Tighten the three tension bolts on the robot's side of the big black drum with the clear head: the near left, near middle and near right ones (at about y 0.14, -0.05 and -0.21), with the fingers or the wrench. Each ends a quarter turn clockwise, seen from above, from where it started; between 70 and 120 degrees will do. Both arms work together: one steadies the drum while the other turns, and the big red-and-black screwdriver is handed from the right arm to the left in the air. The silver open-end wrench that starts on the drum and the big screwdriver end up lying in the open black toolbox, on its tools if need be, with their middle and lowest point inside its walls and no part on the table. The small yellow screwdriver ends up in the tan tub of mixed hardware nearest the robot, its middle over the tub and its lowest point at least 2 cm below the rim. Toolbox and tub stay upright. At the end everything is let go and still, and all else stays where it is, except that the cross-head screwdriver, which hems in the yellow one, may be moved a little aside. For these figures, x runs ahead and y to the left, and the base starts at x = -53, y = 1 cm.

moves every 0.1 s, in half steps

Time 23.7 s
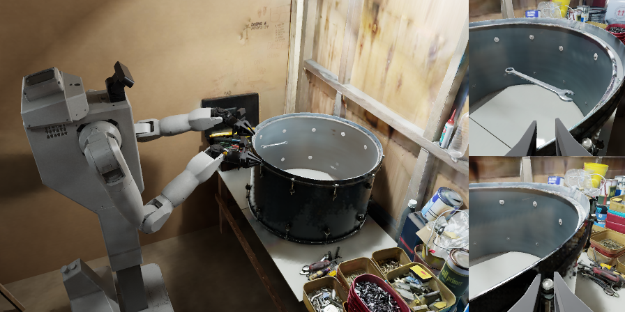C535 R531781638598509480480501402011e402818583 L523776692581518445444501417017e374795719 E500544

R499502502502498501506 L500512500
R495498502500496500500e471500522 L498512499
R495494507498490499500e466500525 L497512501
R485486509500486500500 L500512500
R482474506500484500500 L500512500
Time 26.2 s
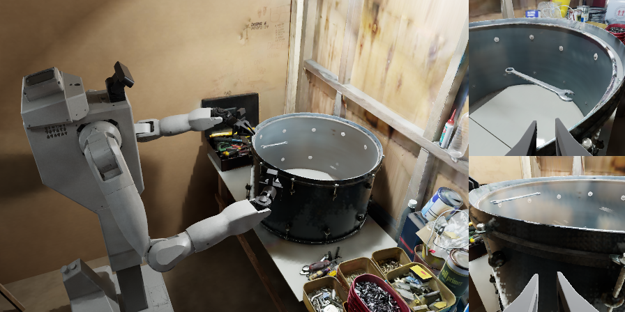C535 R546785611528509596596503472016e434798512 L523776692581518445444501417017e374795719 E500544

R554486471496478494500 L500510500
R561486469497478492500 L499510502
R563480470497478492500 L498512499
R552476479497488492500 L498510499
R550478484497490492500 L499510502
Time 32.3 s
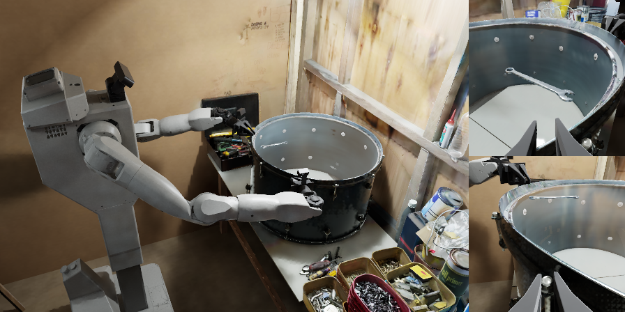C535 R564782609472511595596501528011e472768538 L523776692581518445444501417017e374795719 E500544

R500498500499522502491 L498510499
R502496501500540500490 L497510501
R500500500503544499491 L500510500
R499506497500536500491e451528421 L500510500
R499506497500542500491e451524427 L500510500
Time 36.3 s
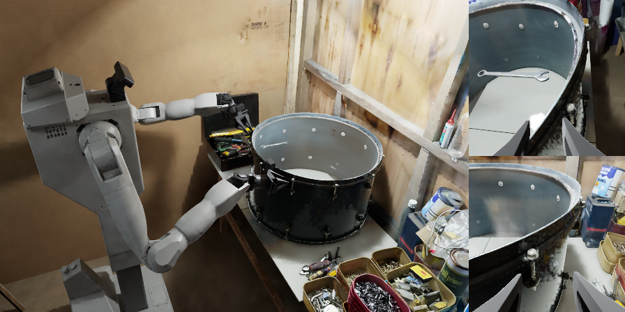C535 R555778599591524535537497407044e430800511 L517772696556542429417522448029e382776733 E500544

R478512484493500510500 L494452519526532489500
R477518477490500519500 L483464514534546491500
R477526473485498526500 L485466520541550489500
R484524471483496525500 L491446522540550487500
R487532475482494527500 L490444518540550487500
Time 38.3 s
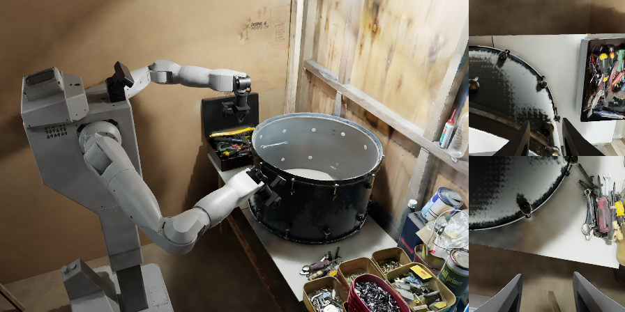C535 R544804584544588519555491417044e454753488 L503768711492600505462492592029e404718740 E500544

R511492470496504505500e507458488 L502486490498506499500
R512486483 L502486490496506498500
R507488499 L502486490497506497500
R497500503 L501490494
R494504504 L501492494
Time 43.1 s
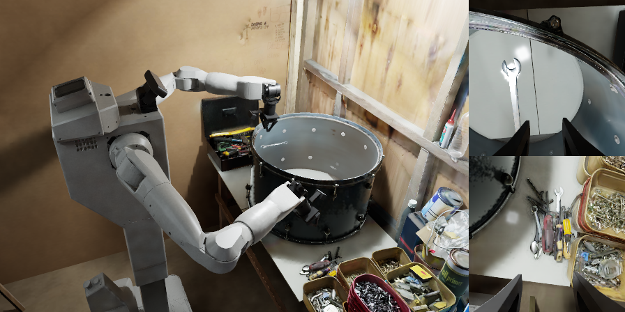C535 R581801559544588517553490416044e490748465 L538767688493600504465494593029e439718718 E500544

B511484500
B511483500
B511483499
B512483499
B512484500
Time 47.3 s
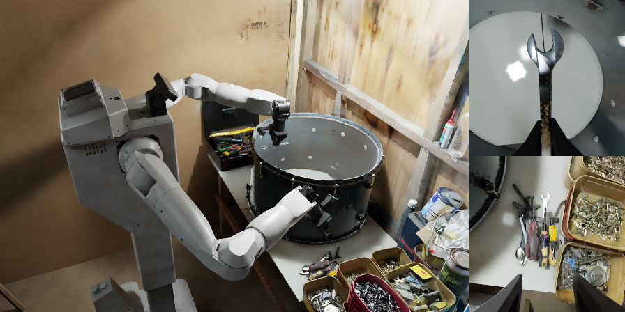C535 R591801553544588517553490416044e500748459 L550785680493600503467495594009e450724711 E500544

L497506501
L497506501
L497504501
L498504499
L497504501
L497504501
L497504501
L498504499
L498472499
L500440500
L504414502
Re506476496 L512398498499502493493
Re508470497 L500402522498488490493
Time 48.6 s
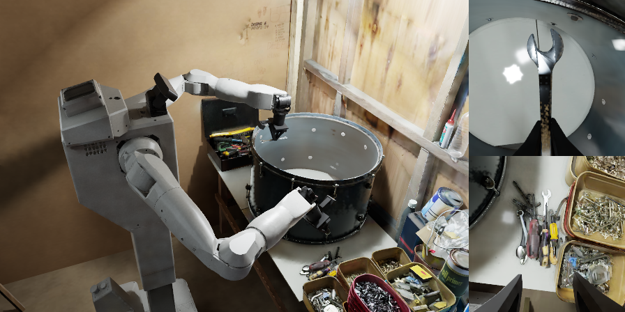C535 R589805553542589517554490416044e500748459 L548775681490599504466492594009e449718712 E500544

R503492499 L483418545498476490493
R513490501501502494500 L456448588497454488493e423474554
R500524504 L440470616497440488493
R478576510493502501500 L428478635495432485493
R466608514488502504500e514512519 L424478644495430485493e378512564
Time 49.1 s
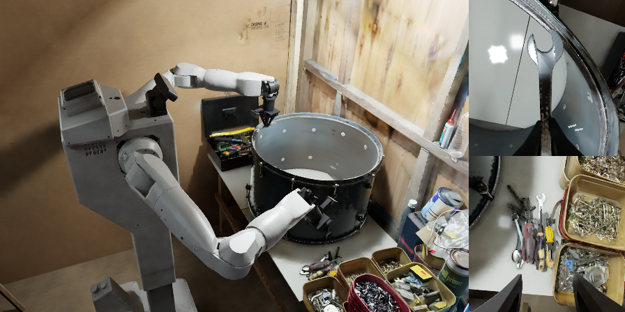C535 R590808552546587514550487415044e500747459 L536768702496600500432497573009e432715722 E500544

R463614526488500504500e517514527 L423478643494428484493e375518556
R472596525489500500500 L421478647494426482493e375518550
R488574523491502496500 L417484652494424482493e375516541
R482586518490502498500 L416484654496422483493e378514533
R475596518489502500500 L420488651496422483493e387514527
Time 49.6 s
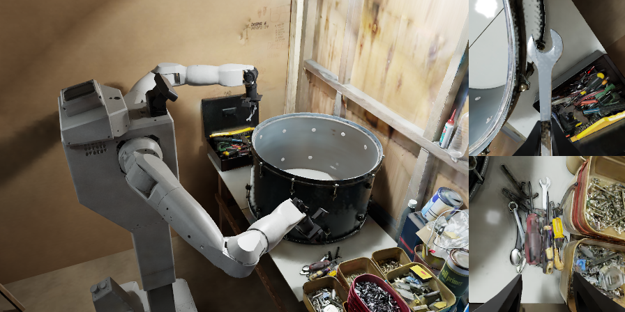C535 R587827557549587506548479415044e503754465 L518767733507600498403507523009e407719732 E500544

R468604515488500502500 L425492642496426483493e399512519
R479586513490500502500 L441520616495432485493
R492568510493500501500e516508528 L456544594497434486493
R505556504e518500525 L467566575497436486493
R517536505 L474580563496438488493
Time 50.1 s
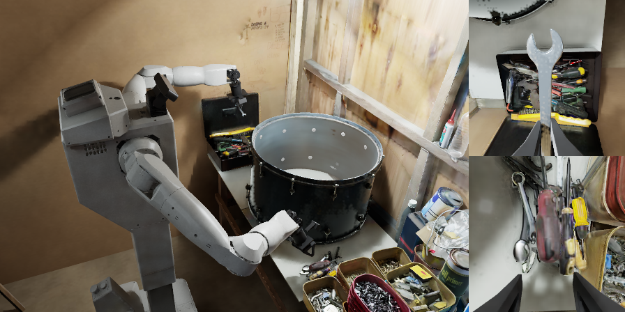C535 R583847559547588500548475416044e505760472 L504779760518598503409517462009e389724734 E500544

R518534503 L474586563497436488493
R515538500 L474586567497434488493
R512542498 L473584564497436488493
R512542498 L468584571498434488493e481540494
R511542500 L471586568498434488493e488544493
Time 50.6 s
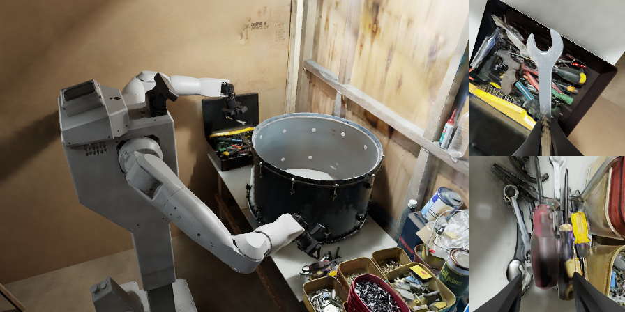C535 R590852560549587501547475416044e507763477 L497802773522597510442521421009e384732733 E500544

R511540500 L477596570497426486493e497550492
R503530499 L474614572496428490493e507554490
R496518498 L470628570497432492493e518560488
R494510500e510482502 L484634558498444495493e532566485
R496508498e513480501 L496632546498454495493e545568482
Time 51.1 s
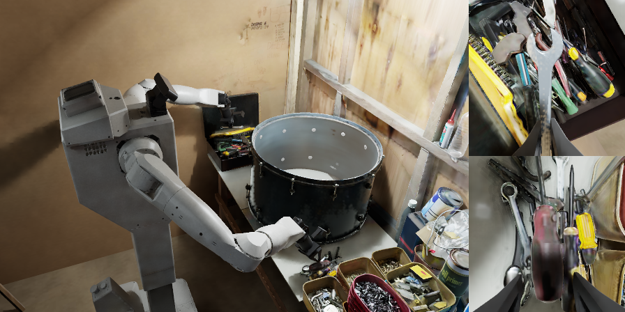C535 R590858560548588500548474416044e508764479 L491826789523595519487523403009e385743731 E500544

R495508496 L505624539498460495493
R506494500 L507612529498468495493
R504496502 L513576521500476496493
R496504498 L516550518500482494493
R494506498 L521514513500492494493
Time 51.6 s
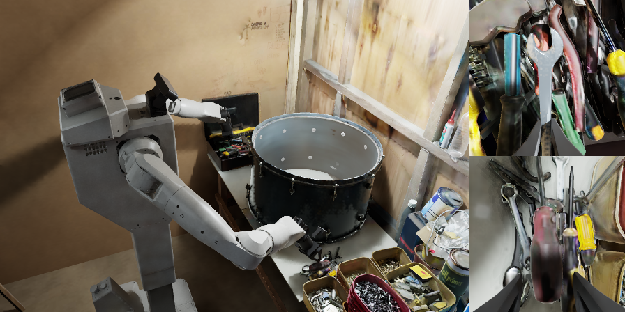C535 R591857560549587501548474416044e509762480 L489850794519596522510520403009e395756726 E500544

R496506498 L518492510
L517482507
L517480507
L517480507
L517478507
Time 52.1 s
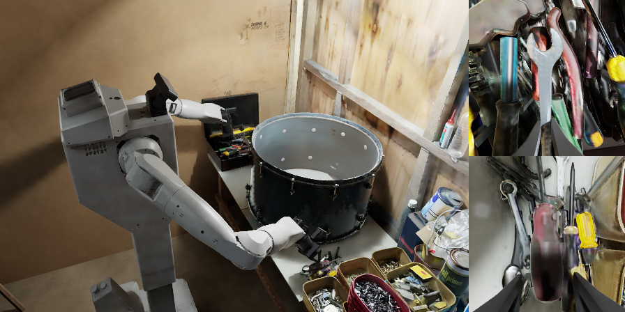C535 R590857560548588500548474417044e509762480 L490851794520596522511520403009e396757726 E500544

L515482506
L508490506
L503496503
hold
hold
R504504502 L499506502
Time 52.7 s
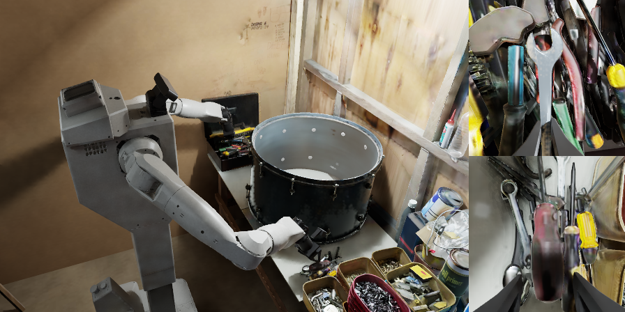C535 R590858560548588500548474417044e509762480 L492849795521595522511520403009e397757726 E500544

R506508502502498501500 L497512501
R506508500 L496512500
R507508499499498497500 L496514500
R511510500 L496518498
R507510503500498500500 L496518498
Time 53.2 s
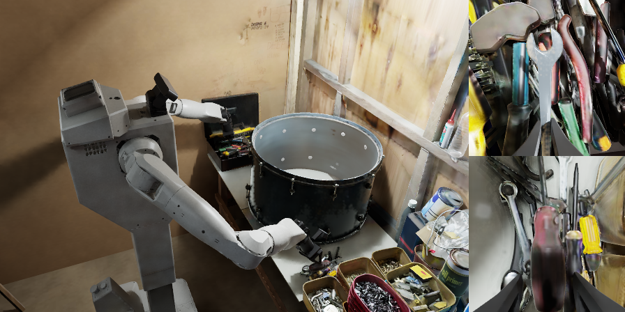C535 R592860560548588502549475417044e509763481 L491850796522595523512521403009e397757726 E500544

R507508503 L497518497
R508510501498496499500 L497518497
R508508497 L497518497
R506510500 L496518498
R510510502 L498518499
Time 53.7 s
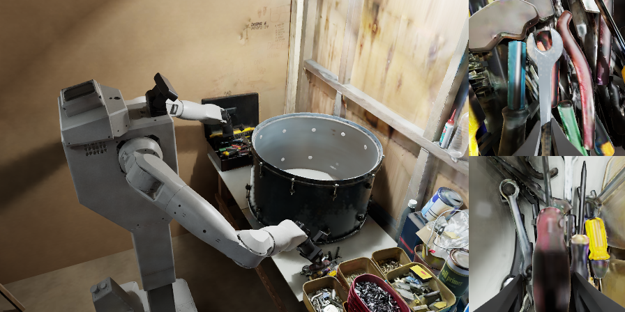C535 R593863561548588502551475418044e510764483 L491853797522595523512521403009e398759725 E500544

R508508501 L497518497
R506508500 L498520495
R507510499 L498522495
R507510499 L497518497e509498499
R507510499 L498518495e509498499
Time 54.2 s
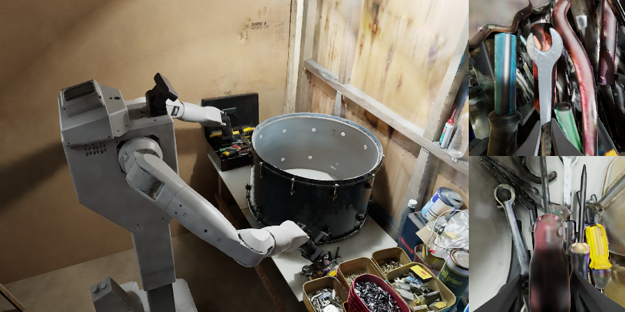C535 R595865561548588503551475418044e510765485 L489858796520595523511521403009e400760724 E500544

R508510501 L503512499
R506510500 L510504502
R506510500 L504510500
R506512500 L501516498
R507510499 L499516497
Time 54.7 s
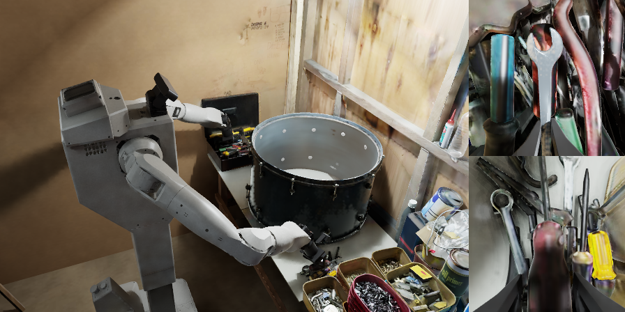C535 R597867561548588503551475418044e511766487 L490860797521595524512522403009e402761723 E500544

R503506499 L500510496
Re494510500 L500506496
Re493508497 L499504497
R495506496 L499504497
R497502497 L499504497
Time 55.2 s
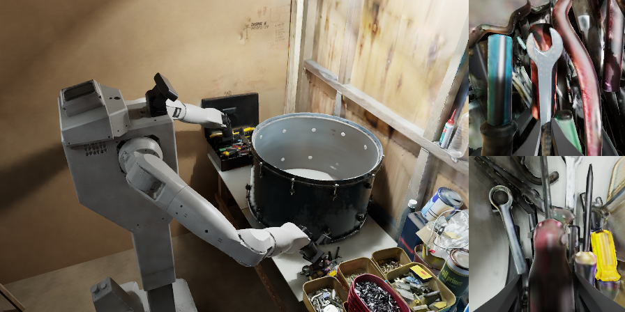C535 R597869561548587503551474418044e510767487 L491860797521595524512521403009e402761723 E500544

R502496501
R503496499
R503496499
hold
hold
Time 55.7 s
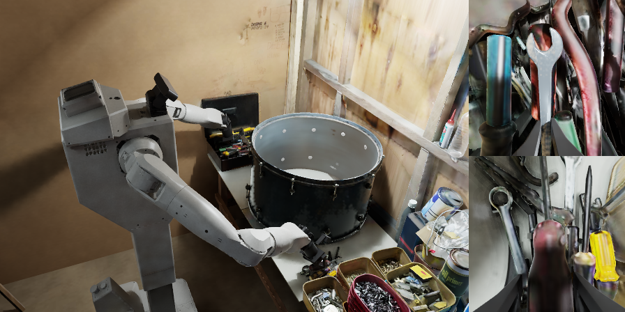C535 R597868561548587502551474418044e510767487 L491860797521595524512521403009e402761723 E500544

hold
R500500500500500500460 L500500500500500500517
R500502500500500500460 L500500500500500500517
R499502502502500501465 L501500498500500500513
R499500502502500501466 L500502494
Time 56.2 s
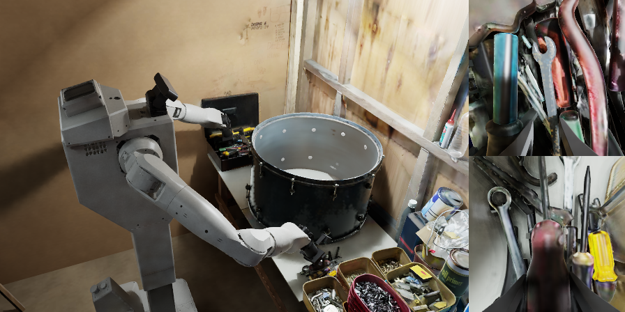C535 R597868561549587502551474418036e510768487 L490860798521595525512522403023e402761723 E500544

R500500500502500501466 L500502496
R499500502 L500502496
L500502496
L500502496
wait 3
R496478498 L499484497
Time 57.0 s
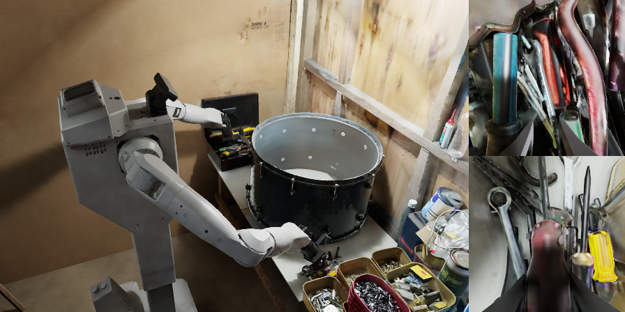C535 R597868561548587503551474418036e510767487 L490860797521595525511523403023e401761723 E500544

R492456499 L500468496
R493438501 L497440497
R498436495 L492416509
R508428492 L494400515
R509426495 L486394527507496499500
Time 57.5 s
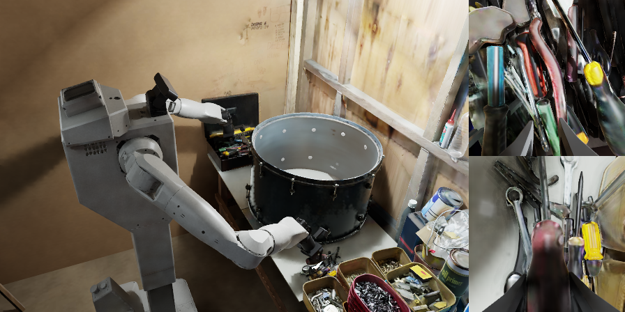C535 R593857562547588504552476418035e509763480 L492848790521596520509519402023e394754727 E500544

R488438497507496494490 L485414526506496500500
R467452501518492494490 L490436519
R435446501530486495490 L490454493498500490540
R424436494535482493490 L489462465490504478540
R445454487524488495490 L486482477493504486533
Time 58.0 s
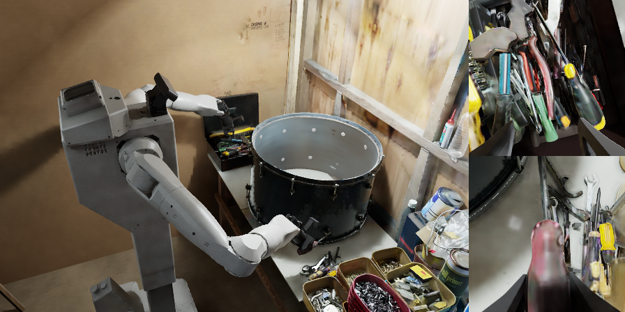C535 R580844565546584528561493421035e502755466 L492835784531594514509511401061e383747730 E500544

R439448485527488494490 L464478463487506479514
R425434498536482491490 L465460424477510462505
R399420512544476493490 L460446390465514450500e376442502
R404422496543480492490 L446448390465514450500e380438495
R410428492542482494490 L447446389465514450500e395440492
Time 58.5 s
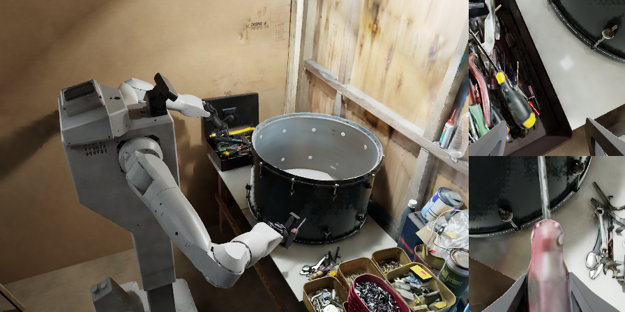C535 R558829568541566563574516435035e489745448 L487826760562577486497484401069e363739730 E500544

R406430495541480496490 L450450388466514451500
R407434504539480495490 L458456395469514454500
R410436512542480494490 L462460399469512456500
R421444534537482494490 L469466394469512456500
R427450554533484494490 L475474385469514456500
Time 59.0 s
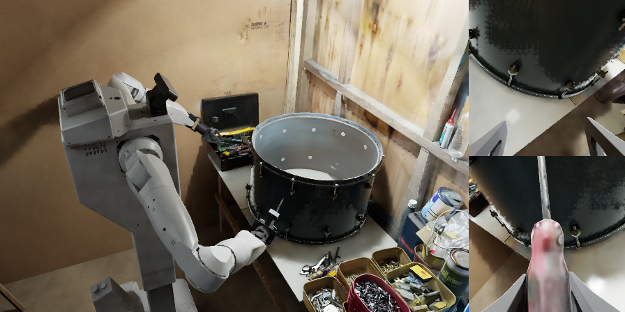C535 R535814572529538588585532458035e480739439 L479813730583534457471460413069e350732728 E500544

R433454582533484494490 L481492381470514459500
R435460603534484497490 L491506379471512462500
R436466610533484499490e526574541 L501518370471512462500
R435464612534482497490e524584547 L505524361471512462500
R430462618536482496490e524592556 L506526362471512462500
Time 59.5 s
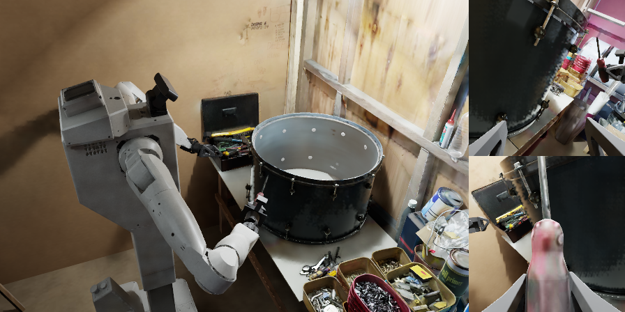C535 R523803594518511598591536479035e485750447 L476814697581489443445454430069e354744726 E500544

R419472620538482499490e526598567 L504528363471512462500
R419470624537480500490e528600577 L506528363469512461500e537630459
R427462621536480498490 L506530363469512461500e536644441
R440460611535484495490 L503526354465514455500e537662422
R468468576525492498490e514560560 L497528388473510467500e526628433
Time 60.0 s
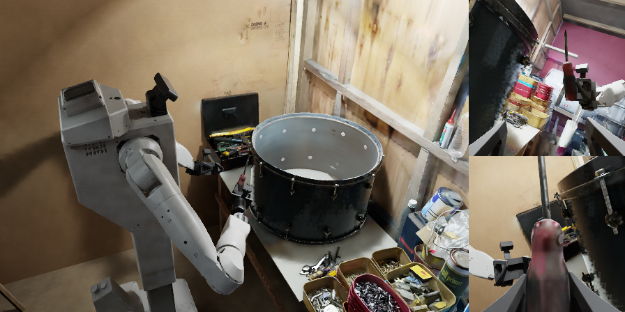C535 R505798620502485599592538504035e490771463 L477817671566455440425460447069e363767719 E500544

R465472572522490499490e507562561 L499528374468510463500e530642413
R476480546516494498490 L502522408476506475500e520608428
R475490553515494500490 L515506417484504482500e515584439
R467486567518492499490 L525494426491500490500
R470486572516494498490 L531478442
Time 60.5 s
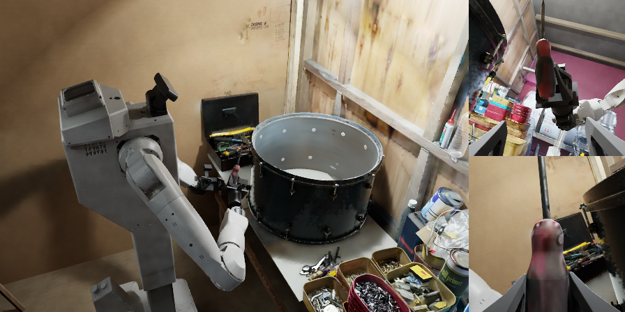C535 R498795633495471596592536515035e491782475 L479818649555436446417464457069e367787706 E500544

R470488570513494499490 L541460461
R485486539510496498490 L531470487e501510492
R500492515e496514516 L516486503e496510490
R508494501e496506500 L503508503
R509496499 L495516496
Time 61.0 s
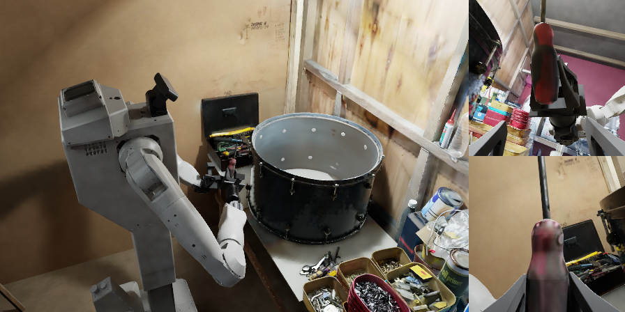C535 R495793641492466594592533520035e492788484 L483813646554435446417466456069e368788705 E500544

L504506502
L507502505
R504498500 L507500505
R504498500 L505500504
R503498499
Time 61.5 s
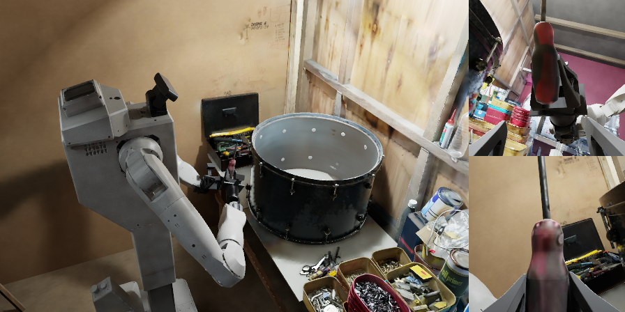C535 R494794641492466594592534520035e491788484 L483813646555436446417466456069e368788705 E500544

R502498501
hold
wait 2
L517484485
L534468471
L536458465499500497489
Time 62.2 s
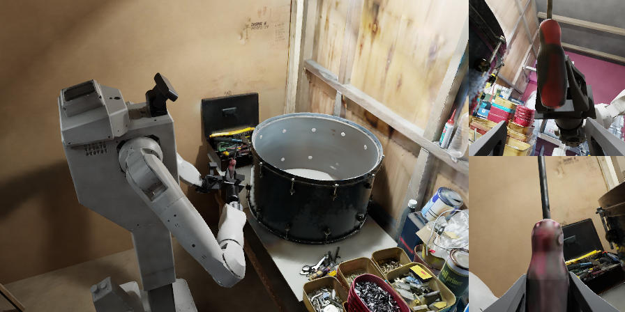C535 R494794641492466594592534520035e491788484 L487811644556438446418466454067e369789705 E500544

L533456464497502497489e506524476
L523468471498502499494e495528472
L514480473
L506488466
L513480475
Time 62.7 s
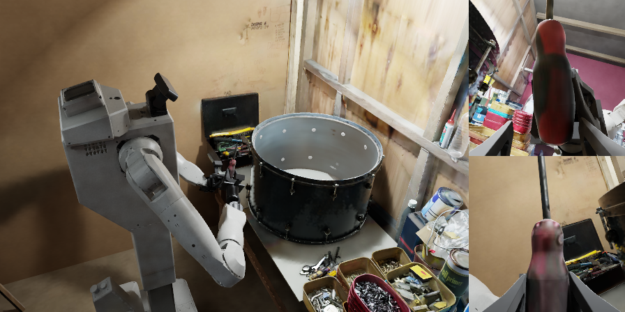C535 R494794641492466594592534520035e491788483 L493804638556437446418466455058e371792702 E500544

L509482484498500499460e500514485
L503488493499500497460e495512487
L499500497497498501460
R494500500 L499504497497500503468
R494500498 L501502498497500503468
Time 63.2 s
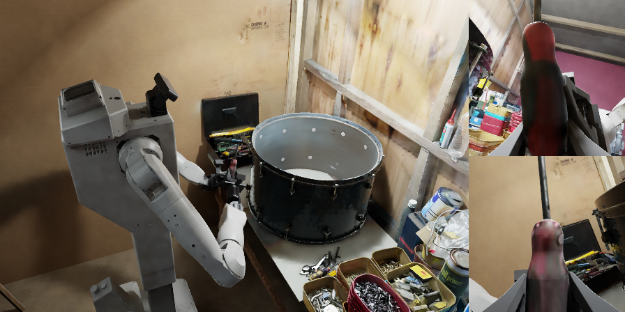C535 R496793641494466594592534518035e491788483 L494801636554437445416468455034e371794701 E500544

R496500498 L501502498497500501468
R496498500
R496498500
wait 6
R498498499500500500522
R498498499500500500522
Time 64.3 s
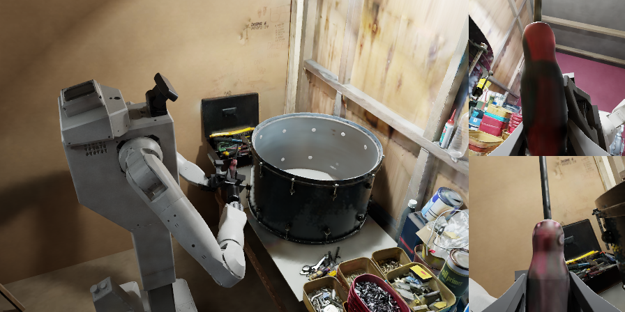C535 R495793640492466594592533520044e491788483 L494802636554436445417467456034e371794700 E500544

R498500499500500500519
R510502502498506504500
R513504501498504504500 L499496502
R508504501 L498496499
R506506500
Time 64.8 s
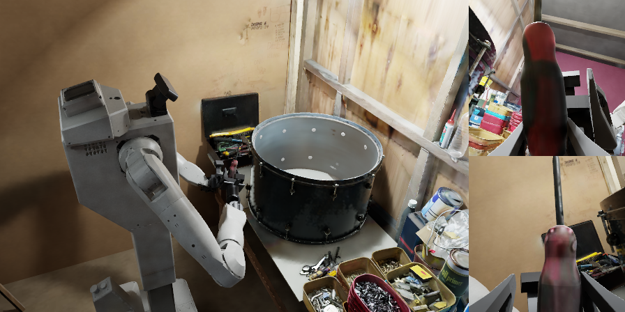C535 R494792640492465593592533520055e491787482 L495802636555437446417466456034e371794700 E500544

R504504500
hold
R505512474
R506522446
R514528426 L488500529
R519536419 L475500559e463486506
R536534420484510502475 L468502584501498503490e450478511
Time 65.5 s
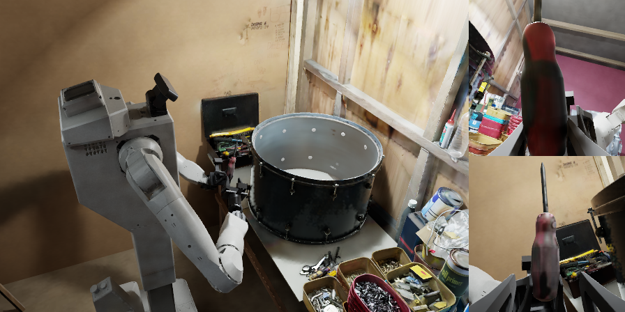C535 R498797627493467594593533518049e489783473 L492800642553435446416468456034e368793701 E500544

R535524443480512502475e481466442 L478510558501498507490
R540522437473514502487e481454433 L473514554504500506490
R528516453480510502500 L483506536
R535524439472512504500 L481504570512492514490e459454530
R536520450478510501500 L489502556510492513490e464462524
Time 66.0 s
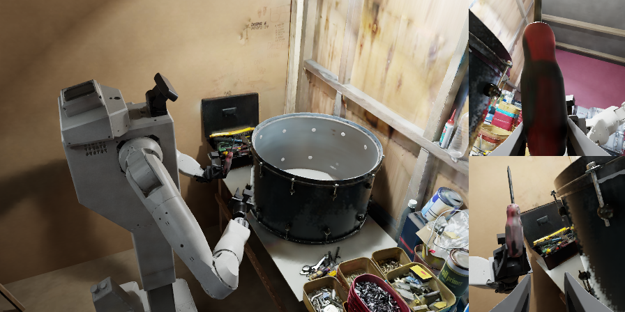C535 R508803614505487599593537500029e486772460 L488802656559441445420465451034e360787705 E500544

R554522429470514500500 L474510587517488522490
R541518448476512501500 L479510554513494516490
R556520430469516502500 L474506587517490522490e458420543
R578530407457522504500 L468508621522484529490
R592534389451524503500 L462512651529480534490
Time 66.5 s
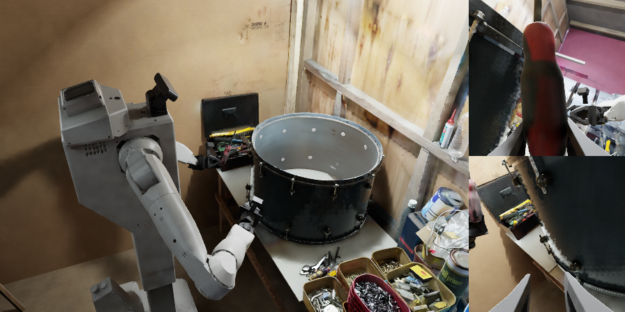C535 R522812596519518596589537475029e483758449 L483805675573460445432459439034e351770714 E500544

R603532380450526501500e475426450 L454516661532480537490e456346562
R596532386452526501500e477442462 L453512673533478540490e465338557
R586540389453526504500 L453512678534478543490e475334550
R538538431470514505500 L462510640527482533490e484368537
R552534448469516502500 L460510650531482535490e492368534
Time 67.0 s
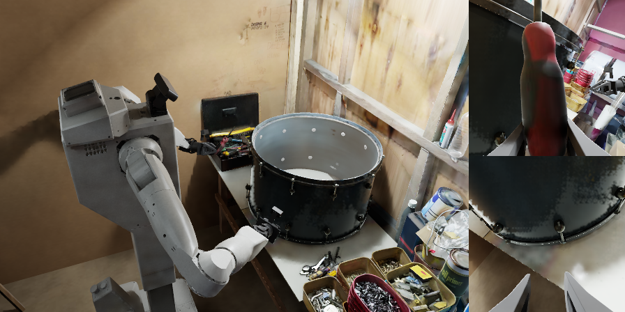C535 R543820571537552577581523446029e480746442 L476807703586488451451458424034e346744723 E500544

R579544442455522503500 L459512663532480537490e501366529
R598556448446528503500 L470518668533478540490e506386522
R606556464446530503500 L485518678539474542490e509408515
R595556486450526505500 L513518686543472542490e509446510
R556534506472514504500 L509508608525486523490
